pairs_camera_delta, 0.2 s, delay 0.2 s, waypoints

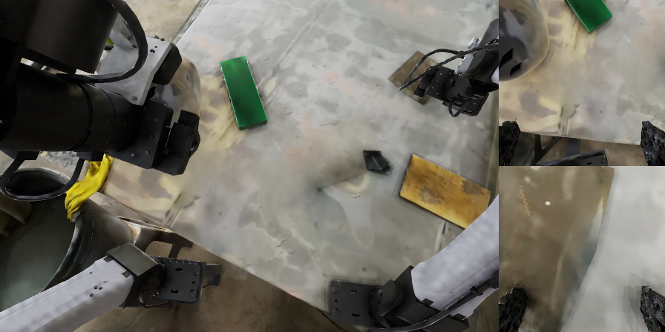R 478 -175 618, 28 -8 96, 86 45 -22, 88. L -116 -45 329, 20 -4 98, 93 31 -18, 93. Camera 552, -6 -37 -93

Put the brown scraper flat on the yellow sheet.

R: position x=-8 y=-31 z=+7 rotation rx=+5.5 ry=+3.4 rz=+2.5 grip=-1 | L: position x=+0 y=+0 z=+0 rotation rx=+0.0 ry=+0.1 rz=+0.2 grip=+1
